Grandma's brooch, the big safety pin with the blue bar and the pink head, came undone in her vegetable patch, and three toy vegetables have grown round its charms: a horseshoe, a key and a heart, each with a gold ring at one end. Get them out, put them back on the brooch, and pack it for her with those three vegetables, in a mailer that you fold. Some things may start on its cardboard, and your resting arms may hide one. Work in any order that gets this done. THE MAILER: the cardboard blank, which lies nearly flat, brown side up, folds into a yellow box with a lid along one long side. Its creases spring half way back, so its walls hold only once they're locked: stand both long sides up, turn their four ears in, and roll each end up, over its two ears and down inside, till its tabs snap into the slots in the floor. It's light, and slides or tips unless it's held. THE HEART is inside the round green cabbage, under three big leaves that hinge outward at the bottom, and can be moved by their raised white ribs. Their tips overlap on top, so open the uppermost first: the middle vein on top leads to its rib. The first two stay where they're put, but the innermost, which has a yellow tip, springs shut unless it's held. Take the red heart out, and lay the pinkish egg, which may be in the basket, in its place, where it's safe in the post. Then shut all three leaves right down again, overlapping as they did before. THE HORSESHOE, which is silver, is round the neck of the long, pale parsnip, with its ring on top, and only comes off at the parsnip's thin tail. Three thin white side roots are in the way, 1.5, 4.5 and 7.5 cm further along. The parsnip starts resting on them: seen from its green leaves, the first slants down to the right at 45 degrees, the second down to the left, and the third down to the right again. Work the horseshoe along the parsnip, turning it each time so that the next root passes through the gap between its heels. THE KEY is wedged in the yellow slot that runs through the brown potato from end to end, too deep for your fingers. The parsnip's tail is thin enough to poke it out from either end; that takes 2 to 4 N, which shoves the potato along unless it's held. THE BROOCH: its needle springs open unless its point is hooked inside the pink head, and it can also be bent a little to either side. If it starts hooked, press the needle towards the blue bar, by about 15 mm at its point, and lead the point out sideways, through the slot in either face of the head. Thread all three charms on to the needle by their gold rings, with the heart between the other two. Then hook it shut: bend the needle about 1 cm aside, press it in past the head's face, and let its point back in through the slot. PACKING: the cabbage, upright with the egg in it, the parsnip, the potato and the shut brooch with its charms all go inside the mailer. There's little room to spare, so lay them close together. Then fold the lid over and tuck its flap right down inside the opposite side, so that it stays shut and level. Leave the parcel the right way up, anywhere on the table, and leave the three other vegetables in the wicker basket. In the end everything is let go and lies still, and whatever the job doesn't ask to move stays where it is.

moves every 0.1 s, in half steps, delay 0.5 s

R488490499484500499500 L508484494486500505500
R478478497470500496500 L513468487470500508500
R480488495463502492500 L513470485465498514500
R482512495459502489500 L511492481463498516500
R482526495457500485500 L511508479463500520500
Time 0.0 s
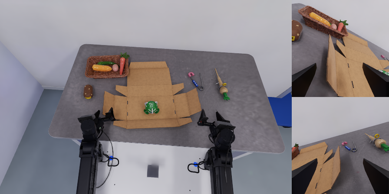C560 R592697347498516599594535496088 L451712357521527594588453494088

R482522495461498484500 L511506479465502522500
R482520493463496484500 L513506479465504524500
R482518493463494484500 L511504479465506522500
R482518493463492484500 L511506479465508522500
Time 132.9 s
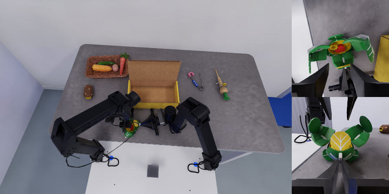C560 R497728337402511484484508598006 L483717336508600502511497599040

R498484498506494506495
R498484498506494506495
R498482498506496506495
R498482498506496506495
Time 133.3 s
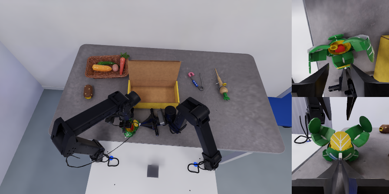C560 R497728337402511484485508598006 L483717336508600502511497599040

R498482498506496506495 L500522500500486494500
R498484498506496506495 L498546500499474488500
R498482498506496506495 L500564502499468484500
R498482498506496506495 L506562504499470484500
R498482498506496506495 L508542505501480488500
R498482498506496506495 L510532505501488492500
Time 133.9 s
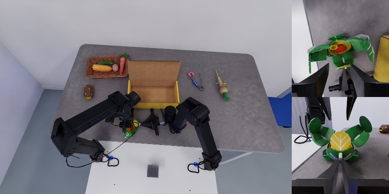C560 R497728337402511484484508598006 L483718336508600502511497599040

R498482498506496504495 L510532503500494494500
R498482498506496506495 L510532501
R498482498504496506495 L510528501
R498482498504496504495 L504528498
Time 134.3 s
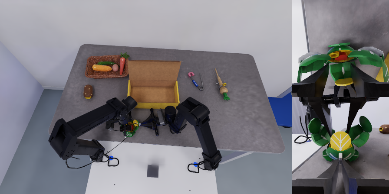C560 R497728337402511484484508598006 L482729335514599503495498600040

R498482498504496504495 L502532496
R498482498504494506495 L500538494
R498480498504494506495 L502538496
R498482498504494506495 L504542496
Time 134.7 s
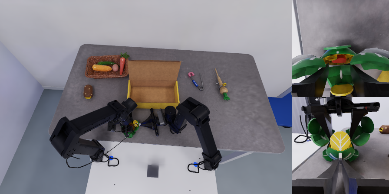C560 R497728336402511484484507599006 L484733336517598505492497600040

R498482498504496506495 L507544488494502500500
R498482498506496506495 L500500500500500500500
R498482498506494506495 L500500500500500500500
R498482498506494506495 L496498494
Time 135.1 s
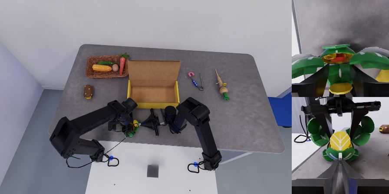C560 R497728337402511484485508598006 L484733338517598507490495599037

R498482496506494506495 L498498496
R498482496506496506495 L500500494
R498482498506496506495 L500500496
R498482498506494506495 L500500496
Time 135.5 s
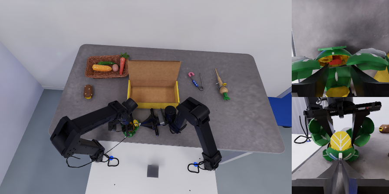C560 R497728337402511484485509598006 L483734339515598510489492599039

R498482498506494506495 L500500496
R498482498506494506495 L502500496
R498484498506496506495 L502500496
R498482498506496506495
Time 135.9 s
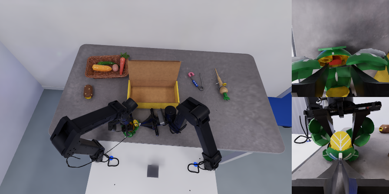C560 R497728337402511484485508598006 L483734339514599510490492599040

R498480496506494506495 L501484492494496502500
R498480496506494506495 L501472488492494504500
R498478496508494505495 L499472488490494505500
R496476496508494507495 L497478490492494504500
R496474496508494507495 L500482492492494504500
R496474496508492507495 L500484492494494504500
R496472496508492507495 L500486492494494504500
R498472494508492507495 L500486494496496504500
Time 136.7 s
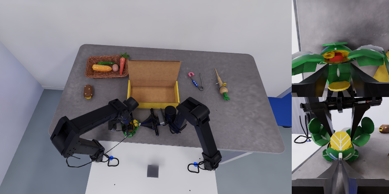C560 R497728337402511484485508598006 L483730338513599507489495599040

R498472494511494509495 L500488496496496502500
R498470494511492509495 L500494498
R496468494513492509495
R496468496513492509495
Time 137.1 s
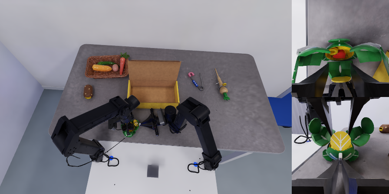C560 R497728337402511483484509598006 L483727336510599503487498599040

R496470496511492509495
R498472496511492509495
R498472496511492509495
R498472494511492509495
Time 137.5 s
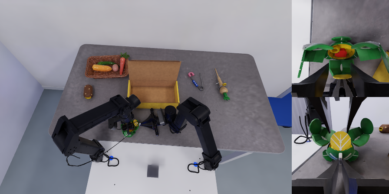C560 R497728337402511484485509598006 L483725335508600501485500599040

R498472494511492509495
R498472496511492509495
R498472496511492509495
R498472496511494509495
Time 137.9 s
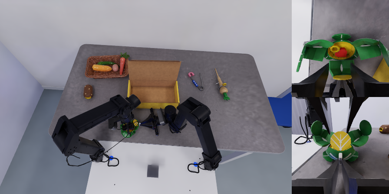C560 R496727337402511483484509598006 L483725335508600501485500599040

R498474494511494509495
R498474496511494509495
R498474496511492509495
R498476496510492507495
R498476496510494507495
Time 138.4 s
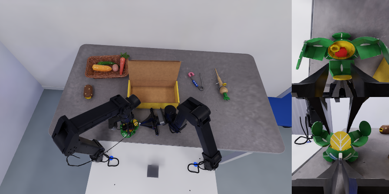C560 R496727337402511483484508598006 L483725335508600501485500599040

R498476496508494507495
R498476494508494507495
R498476494508492507495
R498476494510492507495
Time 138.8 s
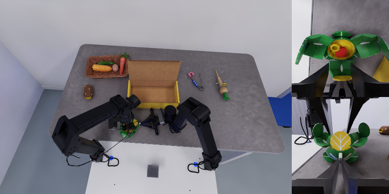C560 R496727337402511483484508598006 L483725335508600501485500599040

R498476494510492507495
R498476496508494507495
R498476496508494507495
R498476496508494507495
R498474494508492507495 L500524500502504500500
R498470494510492507495 L500544500502508498500
R498470494510492507495 L498540500500508498500
R498472496511494509495 L502534502502506498500
R498474494509494509495 L502532500502506498500
R498474494509494509495 L502526498
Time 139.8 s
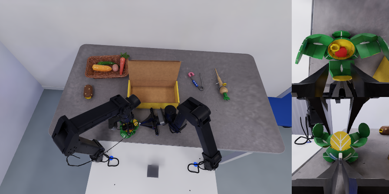C560 R496727337402511483484508598006 L483726336509600501485500599040

R498476494508492507495 L502520500
R498478494508492507495 L502520500
R498478496508492507495 L500520498
R498478496508494507495 L502518498
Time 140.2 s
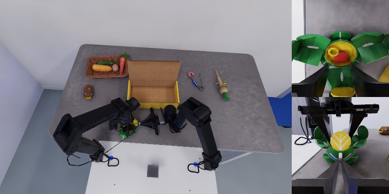C560 R496726337402511483484507598006 L483733336510600501487500599040

R498478496508494507495 L502518498
R498478496508494507495 L500518498
R498478494508492507495 L500516496
R500478494508492507495 L500510496
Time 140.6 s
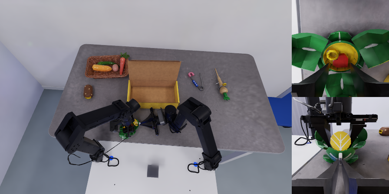C560 R496726337402510483484507598006 L484736336510599502488500599040

R498478494508492507495 L500506496
R498478496508494507495 L500504496
R498478496508494507495 L500504496
R498478496508494507495 L500504496
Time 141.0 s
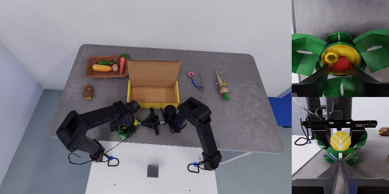C560 R496726337402510483484507598006 L484739336510599502488499599040

R498478494508492507495 L500504496
R500478494508492507495 L500504496
R500480496508494505495 L498504496
R498480496506494506495 L498504498
R498480496506494506495 L498504498
R500480496504494506495 L498502498
R500480496504494506495 L498502498
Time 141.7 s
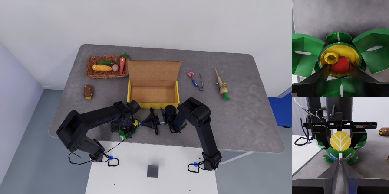C560 R496726337402510483484507598006 L484740336510599502488499599040

R498480496504494506495 L498502498
R498478496504494506495 L498502498
R500480496504494506495 L498502498
R498480496504494506495 L498502498
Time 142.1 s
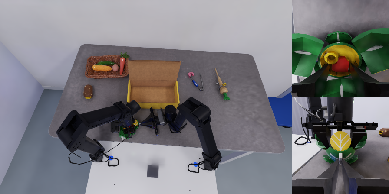C560 R496726337402510483483505598006 L484740336510599502488499599040

R498480496504494506495 L498502498500500502494
R498480496504494506495 L498502498500500502494
R500480496504494506495 L498502498498500500488
R500480496504494506495 L498502500500500500488
R500480496504494506495 L496502498500500502488
R498480496506494506495 L496502498500500502488
R500480496506496506495 L496502498500500502494
R500480496506496506495 L496502498500500502494
R498480496506496506495 L496502498500500502494
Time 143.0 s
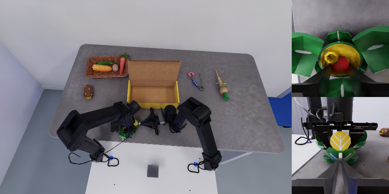C560 R496726337402510483483506598006 L484740336511599502489499599032

R498480496506494506495 L496502498498498502504
R498480496506494506495 L496502498
R498480496506494506495 L496502498
R498480496506496506495 L496500498
